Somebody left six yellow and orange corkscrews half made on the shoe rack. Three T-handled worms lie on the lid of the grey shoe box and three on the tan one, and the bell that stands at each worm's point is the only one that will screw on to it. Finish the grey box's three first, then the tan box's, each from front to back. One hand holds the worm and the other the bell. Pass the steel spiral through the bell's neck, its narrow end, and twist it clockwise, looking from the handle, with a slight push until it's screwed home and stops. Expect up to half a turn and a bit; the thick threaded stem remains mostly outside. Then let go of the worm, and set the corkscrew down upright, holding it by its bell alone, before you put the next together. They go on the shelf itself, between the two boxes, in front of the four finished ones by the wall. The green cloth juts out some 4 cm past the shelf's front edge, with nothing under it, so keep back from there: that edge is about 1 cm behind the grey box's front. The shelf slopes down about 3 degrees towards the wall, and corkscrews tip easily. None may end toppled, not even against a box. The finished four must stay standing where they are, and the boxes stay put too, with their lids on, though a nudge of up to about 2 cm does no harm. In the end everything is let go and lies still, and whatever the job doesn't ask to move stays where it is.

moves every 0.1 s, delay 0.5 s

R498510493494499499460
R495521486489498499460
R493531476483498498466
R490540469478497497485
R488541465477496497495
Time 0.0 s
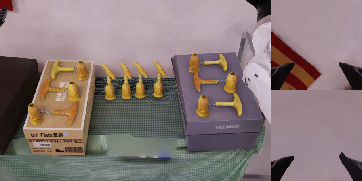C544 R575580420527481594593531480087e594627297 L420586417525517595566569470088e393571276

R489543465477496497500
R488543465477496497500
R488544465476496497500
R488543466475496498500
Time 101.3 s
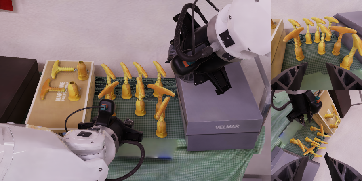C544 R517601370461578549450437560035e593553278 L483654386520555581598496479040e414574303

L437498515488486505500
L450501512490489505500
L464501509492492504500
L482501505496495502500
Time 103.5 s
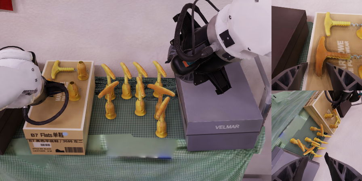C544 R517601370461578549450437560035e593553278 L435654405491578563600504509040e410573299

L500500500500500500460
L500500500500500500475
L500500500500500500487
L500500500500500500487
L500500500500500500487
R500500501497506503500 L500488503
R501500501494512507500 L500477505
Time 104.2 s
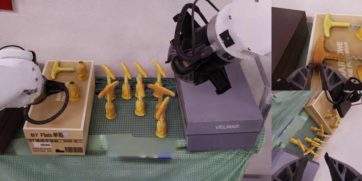C544 R517601370461578549450437560035e593553278 L435654405492577563600503509014e410573299

R501500501489520513500 L504457508503502502490
R501500502485526517500 L507445509505505505490
R502499504484529518500 L521449502512514514490
R502499504483530519500 L532460494519522521490
R502499503484529518500 L539476484518526523490
R503499504485529517500 L537480483518525524490
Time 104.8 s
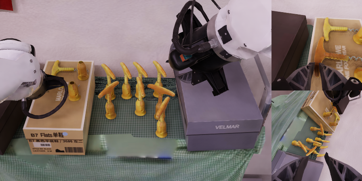C544 R518602370461578549464438570035e593553279 L435648406492578563600504508014e410571298

R501499503488522513500 L538483483518525524490
R501500502491515510500 L538486483518525524490
R501500502496508505500 L536487483518525524490
R501500502e494488494 L536489482518525524490
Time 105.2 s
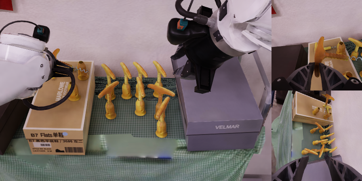C544 R518601371460579547521458588035e594555281 L447628406494557582593532484014e410563293

Re491484491 L535489483518524524490
R504500502 L536490483518524524490
R503501501 L536489484519524524490
L535489484519524525490
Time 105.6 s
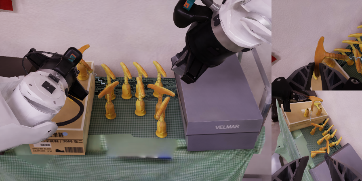C544 R519601371460579546548475584035e594557283 L463621399512531594565569469014e411558289

Re492488494 L534489484518524525490e515489500
Re491486492 L534487486519524524490e516490500
R503500501 L533487487519524524490
L534488487519524525490
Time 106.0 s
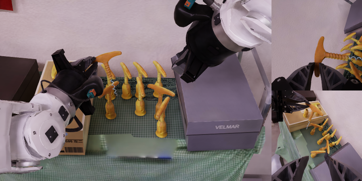C544 R519601371460579546548475584035e593554281 L477615393536514592530592474014e415554288

L534486487520524524490
Re492489494 L533486487520524523490
Re491488493 L526489490516519519490
R502500501 L520491494513514515490
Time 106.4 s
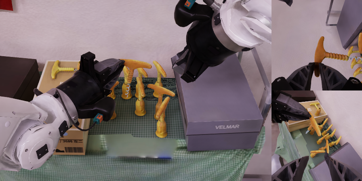C544 R519601371460579547548475584035e591552280 L493611385565507575490599499014e422550289

L510494498507507508490
L502497501
hold
hold
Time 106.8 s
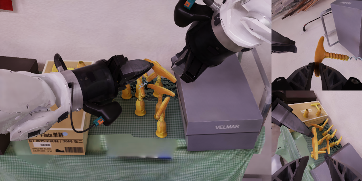C544 R519601371459579546548475584035e590550279 L507606378585515551464587534014e432545289

hold
hold
hold
hold
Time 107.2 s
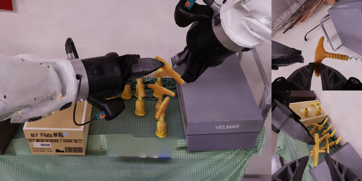C544 R519601371460579546548475584035e589549278 L512604377588519544460580545014e436544288

hold
R498505502501500502500
R496510505501501504500
R493518507501501504500
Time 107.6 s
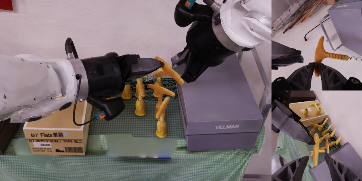C544 R519601371460579546548475584035e589549278 L511604377588519544460580545014e436544288

R490521509502500504500
R491519506
R493515505
R495507503
R498502501
hold
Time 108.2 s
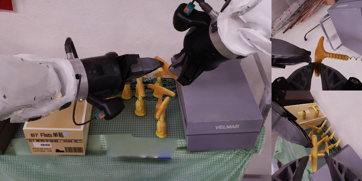C544 R516607375456575550550475583035e590551280 L511604377588519544460580545014e436544288

hold
hold
hold
R499500500500500500464
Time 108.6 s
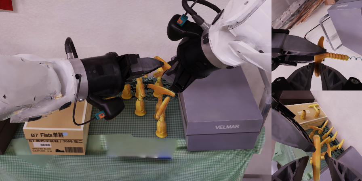C544 R515610376456575549550475583035e590553283 L511604377588519544460580545014e436544288

R500500500500500500464
R500500500500500500479
R500500499499500500488
R500500499499500500488
R500500500500500500488
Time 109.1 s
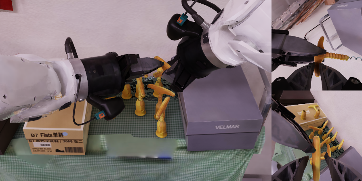C544 R514610376455575549550475583021e589553283 L511604377588519544460580545014e436544288

hold
hold
hold
hold
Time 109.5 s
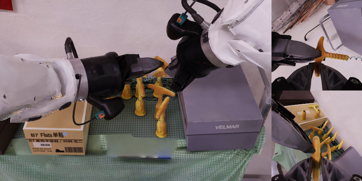C544 R515610377455575549550476583012e589553283 L511604377588519544460579545014e436544288

L500500500500500500533
L500500500500500500533
L500500500500500500525
L500500500500500500506
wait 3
L490497495497498497500
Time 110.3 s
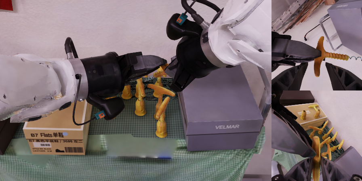C544 R514610376455575549550476583012e589553283 L511604377588519544460579545045e436544288

L481495490494496494500
L467496487488491487500
L458499486484487481500
L459509495480484477500
L465517505477483474500
L469525510475483473500
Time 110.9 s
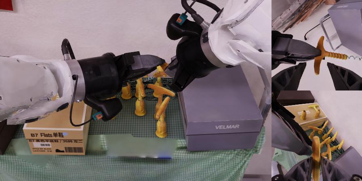C544 R514610376455575549550476583012e589553283 L509604376587518545461582542045e434544287

L470528511475482474500
L473528512476482474500
L476528512476483473500e476524506
L476529513476483474500e477524505
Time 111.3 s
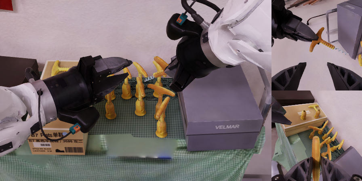C544 R514610376455575549550476583012e589553283 L493605374580508559481597513045e422545282

L476528514476483474500
L477527514477483473500
L476527515477482474500
L476528515477482474500
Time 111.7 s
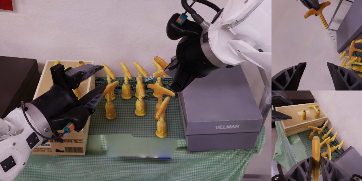C544 R514610376455575549550476583012e589553283 L479617381561506579525593473045e412554284

L476526515478483474500
L475526515478483474500
L475525516478482475500
L480520513483486480500
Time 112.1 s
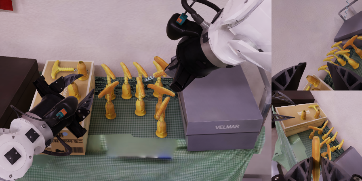C544 R514610377455575549550476583012e589553283 L469628387545516588561567457045e405562286

L485514510488490485500
L492508505493495492500
L498501502
hold
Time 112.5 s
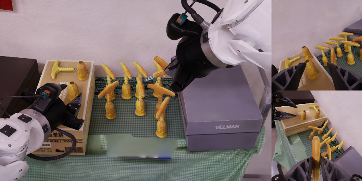C544 R514610377455575549550476583012e589553283 L458641394528537589592517464045e400570287

hold
L502502505
L503505510
L506508516
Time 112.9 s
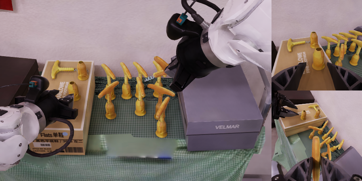C544 R514610377455575549550476583012e589553283 L454645396526543586596501471045e399573288

L508511520
L507510518
L506509514
L504505507
L502502502
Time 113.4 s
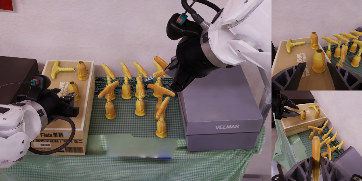C544 R514610377455575549550476583012e589553283 L455646400526543587596501471045e401574290

hold
hold
hold
hold
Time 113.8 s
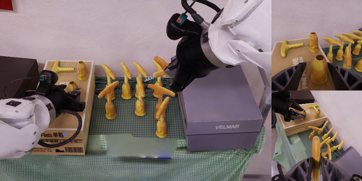C544 R514610377455575549550476583012e589553283 L457650406526543587596501471045e404575296

L501500500500500500460
L501500500500500500460
L500500500500500500469
L500500500500500500473
L500500500500500500473
L500500500500500500473
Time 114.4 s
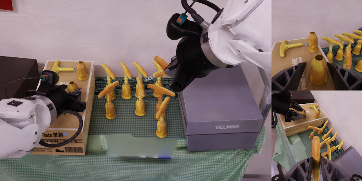C544 R514610377455575549550476583012e589553283 L457650406526543586596501471038e405576296

R500500500504493495490 L500492500
R500500500508486491490 L500485501
R499499499513478485490 L510476499504501504490
R499499498517471480490 L521472495508503507490
R498499497519468478490 L541480489513506512490
R499500497519467477490 L551490486517507517490
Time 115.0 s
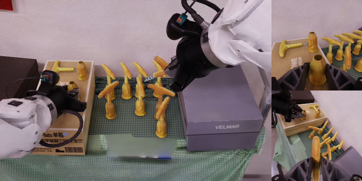C544 R515610377455575549546472584012e589552283 L457649406526543586596501471028e405575296

R500500497519467477490 L560501481517509518490
R500500497519467478490e500498498 L560504480516508518490
R500501497518467478490e501499499 L555503480513507516490
R498500497518467478490 L553500480511508513490
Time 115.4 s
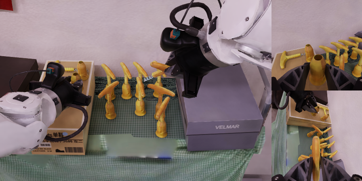C544 R514609377456575549506448585012e587550282 L462640405524537590595511470028e408571296

R499499497519467478490 L545493481507506508490
R499499497518467478490 L539489482503505504490
R499499498518467478490 L528488487502504502490
R499499499518467478490 L520490490502502502490
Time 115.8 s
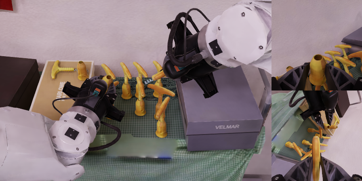C544 R514609376457576549441435549012e586548280 L486637398526517595584544470028e424567305

R498498498518466478490 L510495494
R498498498518466479490 L505498497
R498498498518466480490e511513506
R497498497517466479490
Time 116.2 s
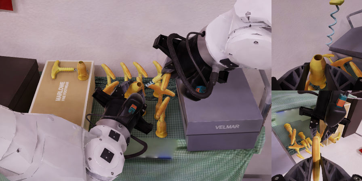C544 R514608375458577549410456493012e586548279 L501633391531511594579553468028e435565308

R497498497517465478490
R497497498518464478490
R499498499519465478490
R499499499518466478490
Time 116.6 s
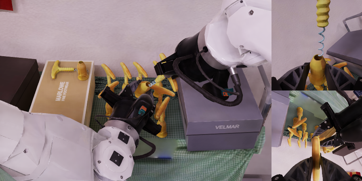C544 R513607375460577549417491445012e588550280 L504632390531511594578554468028e436564308

R499500498513474483490
R500499500509482488490
R501499501504491494490
hold
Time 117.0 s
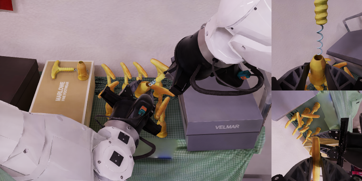C544 R513606374460578549465536413012e589551281 L504632390531511594578554468028e436564308

hold
hold
hold
R499503501501500500490
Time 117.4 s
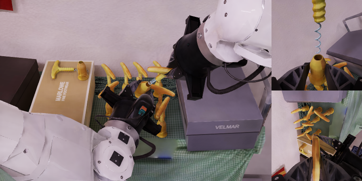C544 R512606373461579548499551414012e587549280 L504632390531511594578554468028e436564308

R499506502
R498509501
R498508502501500500490
R497507501
R498507501
R498505501
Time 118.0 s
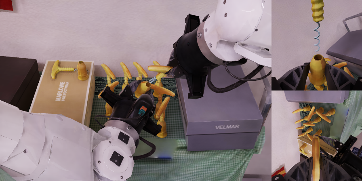C544 R512606374461578549499552415012e587549280 L504632390531511594578554468028e436564308

R498504500
R499502500
hold
hold
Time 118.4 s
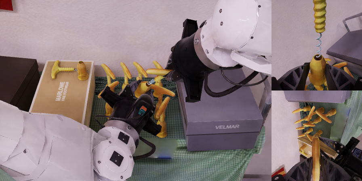C544 R511609375461578549499553415012e587550281 L504632390531511594578554468028e436564308

hold
R498505502
R497508505
R496511509499498501490
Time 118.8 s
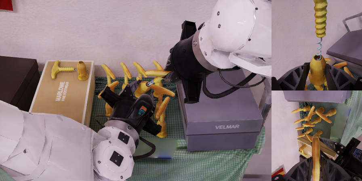C544 R511610375461578549499553415012e586550282 L503632390531511594578554468028e436564308

R496512511498497502490
R498511510497498502490
R499508507497498502490
R498507505
R498506503
R498504502497504502490
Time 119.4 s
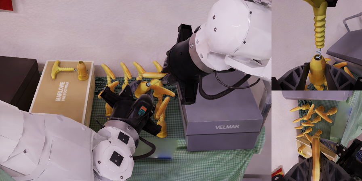C544 R509614378458578547500552415012e585551285 L503632390531511594578554468028e437564308

R498503502494509505490
R499502502493512506490
R499502502493513507490
R499502502492513508490
